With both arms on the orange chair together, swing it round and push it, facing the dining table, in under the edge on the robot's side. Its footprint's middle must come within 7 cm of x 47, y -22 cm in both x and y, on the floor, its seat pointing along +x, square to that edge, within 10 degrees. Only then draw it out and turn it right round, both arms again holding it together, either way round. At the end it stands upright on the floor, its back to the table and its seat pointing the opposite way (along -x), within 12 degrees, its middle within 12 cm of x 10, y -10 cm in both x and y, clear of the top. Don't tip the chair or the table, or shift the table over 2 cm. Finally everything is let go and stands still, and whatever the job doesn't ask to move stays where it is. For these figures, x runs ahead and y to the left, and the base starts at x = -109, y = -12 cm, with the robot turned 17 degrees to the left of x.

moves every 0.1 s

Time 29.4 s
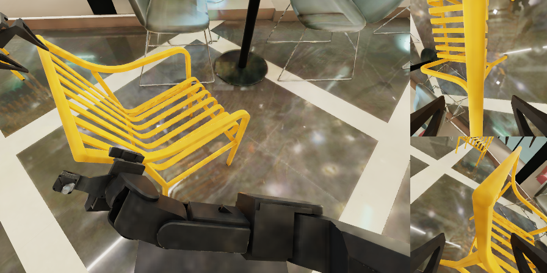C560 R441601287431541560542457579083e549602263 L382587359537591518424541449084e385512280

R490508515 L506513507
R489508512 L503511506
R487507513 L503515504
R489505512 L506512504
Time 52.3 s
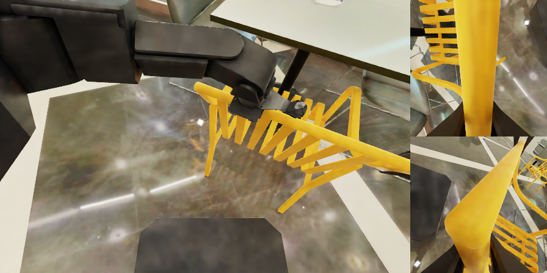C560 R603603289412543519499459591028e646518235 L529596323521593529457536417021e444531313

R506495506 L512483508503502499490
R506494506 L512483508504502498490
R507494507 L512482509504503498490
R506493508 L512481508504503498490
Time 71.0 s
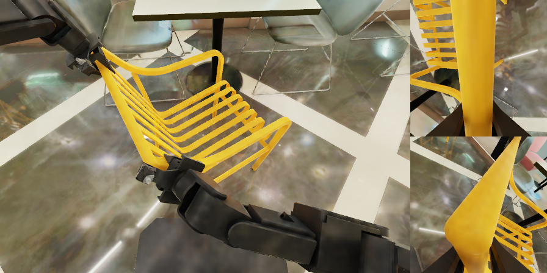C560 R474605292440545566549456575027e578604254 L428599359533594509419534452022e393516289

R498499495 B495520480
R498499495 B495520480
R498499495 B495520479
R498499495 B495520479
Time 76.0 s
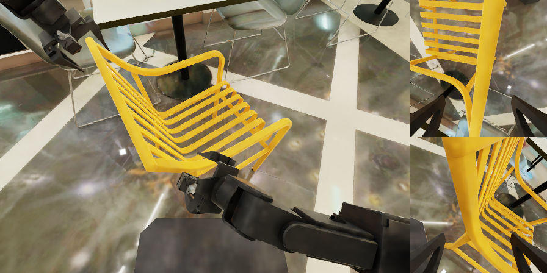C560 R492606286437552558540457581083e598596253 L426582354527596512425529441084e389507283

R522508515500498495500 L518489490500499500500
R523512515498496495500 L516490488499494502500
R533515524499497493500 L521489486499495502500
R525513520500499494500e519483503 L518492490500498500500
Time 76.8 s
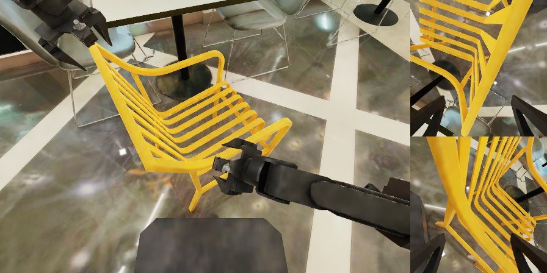C560 R510616297440564548525457587083e615580258 L434574347517597515437523426084e388509282

R524512520499499494500 L523502488499498501500
R525515517497496493500 L522502485498494502500e504506506
R534516526499497491500 L524502486498493502500e507493507
R528513521499499493500 L511501492499496504500
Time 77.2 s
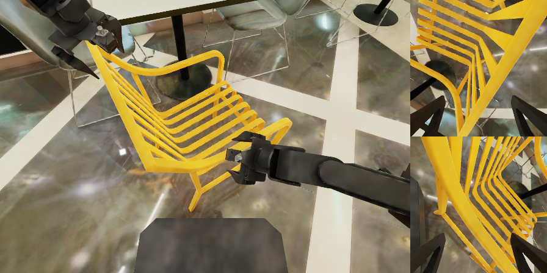C560 R519621303442569543516458589083e620573261 L443575341514598514443520420084e389510284

R526513518498498493500 L510498496500494504500
R526514518497496493500 L516501489499491504500e511475507
R535516527498497490500 L516503487499492507500e515472509
R528514520498499492500 L516501484497497504500
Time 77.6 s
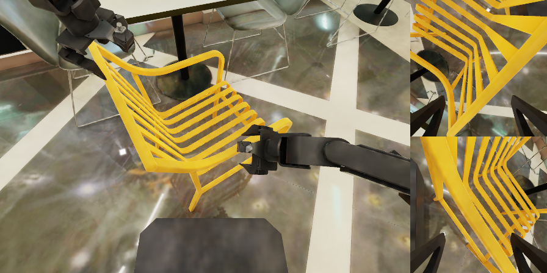C560 R528626310447576538507460591083e623567264 L447574339508598515456517412084e392503286

R526513518498498493500 L519506484498497505500
R527514517496495492500 L523508482498492504500
R535515526497496489500 L526508478498493506500
R537514529497497489500 L530510475497492505500
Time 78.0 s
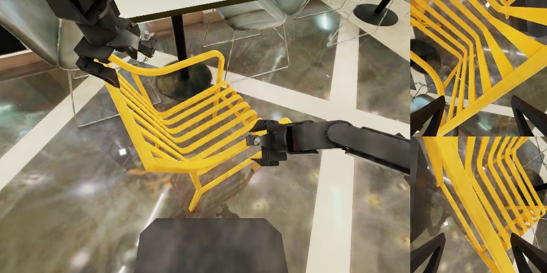C560 R537631316452583529495464593083e623562269 L454576334500599515471514405084e397499289

R535515525496496489500e497489513 L531513475497492506500
R531513522497496490500 L528513476496494505500
R527511523497497490500 L529516476497494505500
R523508524497495490500 L529521474496491505500
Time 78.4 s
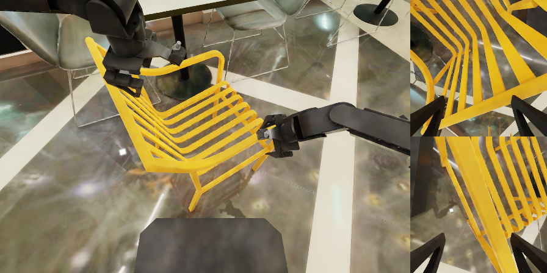C560 R548635322461590522485471594083e623558272 L462579331492599514486513402084e403498294

R519507522497495492500 L528523471494494504500
R520507519497496491500 L528527471494495504500
R521507518497495490500 L527527474496492504500
R517505518497495491500 L529528472495492504500
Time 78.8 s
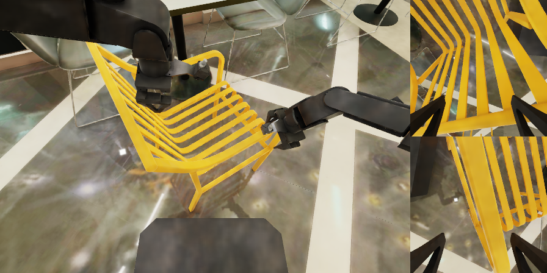C560 R556638329472595514472478593083e619554280 L472587324483598509504510401084e413503302

R515503518497496491500 L529530470494493504500e537514521
R515503516496496491500 L528530473495493504500e539514519
R514502517497495491500 L527530475496493505500
R510500513499497494500 L520523478495497502500
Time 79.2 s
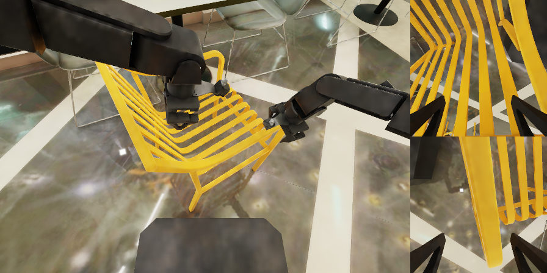C560 R561639334482598508463486592083e614551287 L482597318478597504518508402084e426509308

R507499511498498495500 L518525478495497502500
R509500508496496493500 L519527482497492503500e531519510
R509499514497495492500 L525533477495492504500e540524512
R505497512499497495500 L520525483496496503500
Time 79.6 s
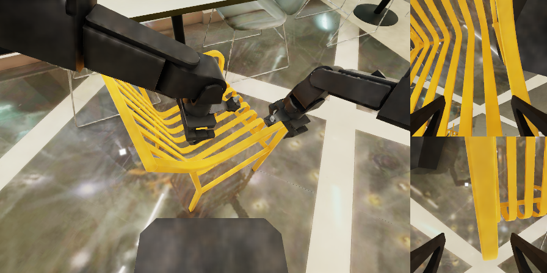C560 R564639337489599503457493590083e609549292 L490606312474597498527506404084e437516312

R506497510499498494500 L517525487497494503500
R507498507497496493500 L516528488498491504500
R505496511498495493500 L522533483496492503500
R502495511499497495500 L520526482496495502500
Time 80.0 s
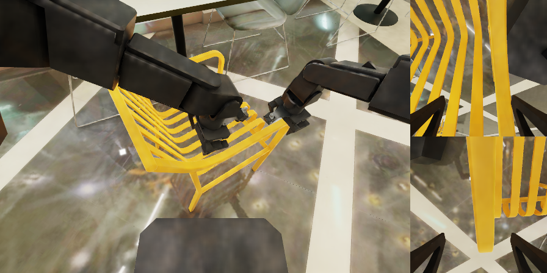C560 R566638340497600500452499588083e605547296 L496615309471596494538505408084e446524313

R503497507499498495500 L513521488497495502500
R504498505498498495500 L511519491498495502500e521513500
R502497505499498496500 L512520489497496502500e521514500
R501496507500499497500 L511517490498498502500
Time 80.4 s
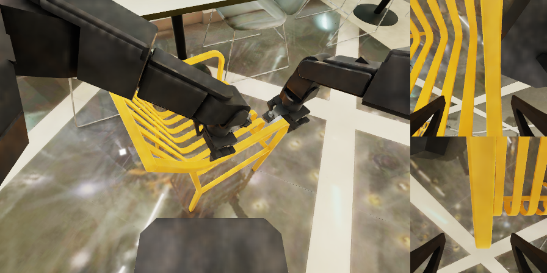C560 R566638341502600497450503586083e602545298 L500620307469595491544505410084e452528314

R502497505499499497500 L509514491498497501500
R503498504499499497500 L507512491498498501500
R501497505 L507511491498499501500
R501497505500499498500 L507511490498499501500
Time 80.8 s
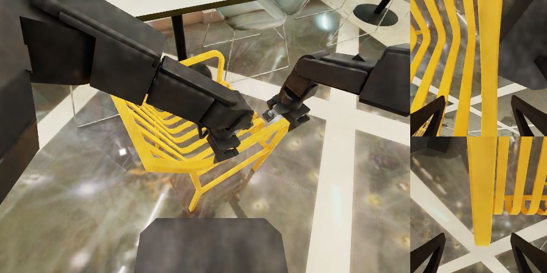C560 R567637342504600496449505586083e600545299 L501623307469594490546506412084e455531313

R502497504 L507511489498498501500
R501497504500499498500e493490507 L507511489497498501500
R501497503e493489507 L506509491
R501497504 L504506493
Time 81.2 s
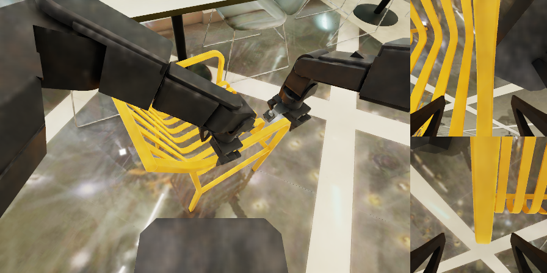C560 R568637342506600496448507585083e599542301 L503626306468594488549506413084e457534313

R500498503 L502504493
L503504492
R500499502 L502504492
R499499502 L503504492
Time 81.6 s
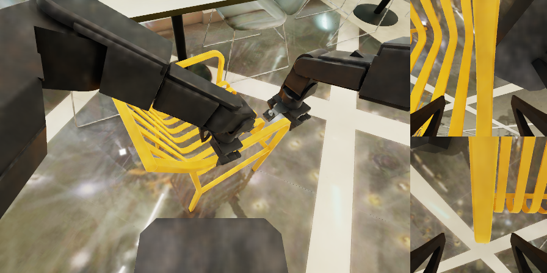C560 R568637342507600496448507585083e599542301 L503626305468594488549505413084e457534313

R499498502 L502503493
R500498501 L502501496
hold
hold
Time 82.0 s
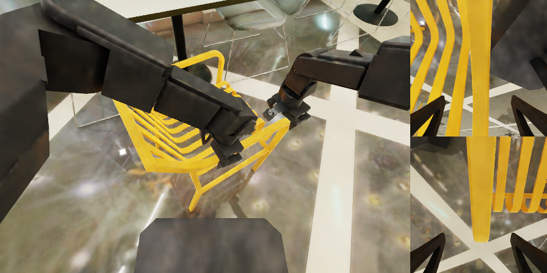C560 R568637343507600496448507585083e598542301 L504627304468594487549504413084e458535313

hold
R503510502500499499500 L496510497
R506520505 L493521495501499500500
R507525503500499498500 L490527494
R506524500 L490523497500499500500
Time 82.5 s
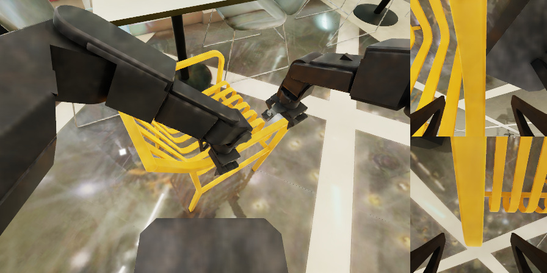C560 R568642346506600498446505584083e594543303 L502634301468594486549504413084e458541312

R506523495 L492517501e490517496
R505519496 L492513504e489515496
R503514497 L492511500500497500500
R502512497 L494507503
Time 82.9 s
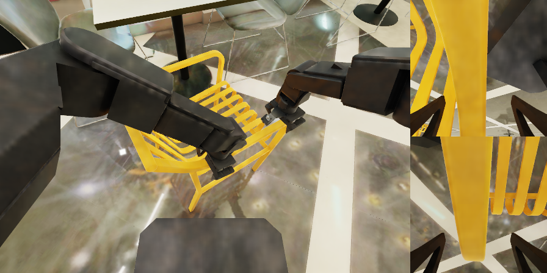C560 R570648346507600498447506584083e591546303 L500640300468594486549504413084e456546310

R502511495 L496505504
R502511495 L495507503
R501511495 L494507502
R501511495 L493507503e490510496
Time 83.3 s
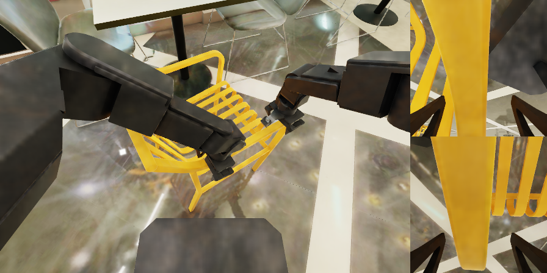C560 R570650346507600498447506585083e590548304 L500642300468594486550504413084e456548310

R500510495 L493505504e489509497
R501507495499499499460 L496503501499497499460
R501504496499499499460 L498499504500499499460
R500503496499499500460 L499497505501499499460
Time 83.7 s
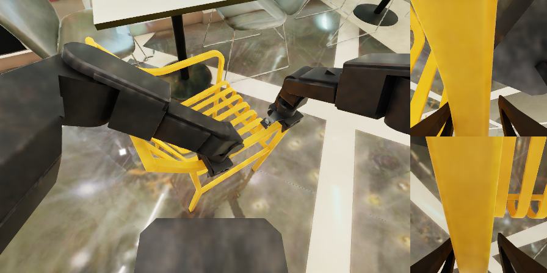C560 R570652346507600497447506584042e589549304 L499644300468594486549504413043e454551309

R500503496499499500460 L497498505501499500460
R500503497499499499466 L498498504501499500466
R499502499500500500473 L500498501500500499475
R499502499500500500473 L500498500500501499475
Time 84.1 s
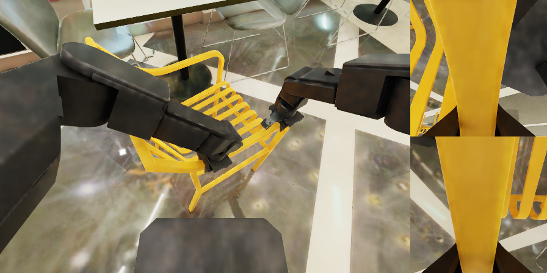C560 R570652345508600496446507584027e589549304 L498644301468594486551505414026e454551309

R498502499500500500473 L499498500500500500475
R498502499 L499498501
R498502499 L499498501
R498502499 L499498501
R498502498 L500498501
R499502498
R500502498
R500502498
R500502498
R499502498
R499502498
R503502495500501500490 L501499501500502500490
R506501493500502500490 L502497502500503500490
R511499488500504501490 L504496504501505500490
R517497484499507501490 L507495506501508500490
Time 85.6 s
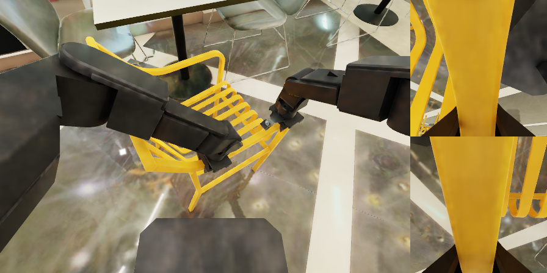C560 R571652344508600498449506586027e592549302 L498644301468594487548504412027e454550309

R524497479498510501490 L508494511501510500490
R527496476498511500490 L511493515502512500490
R530495475498512500490 L513492517502513500490
R529494476499512500490 L514492518503513499490e510493502
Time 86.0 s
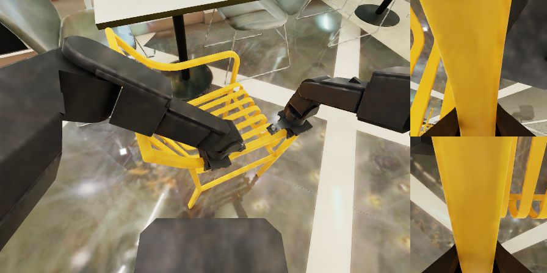C560 R576652337507600496459506591027e601551297 L498644302466593489537502407027e456549310

R524494477499512500490 L511493520503512499490e506495501
R521494479500511499490 L510494519502511498490
R516496479500511499490 L507492519502510498490
R513494480500511500490 L506491521502511499490
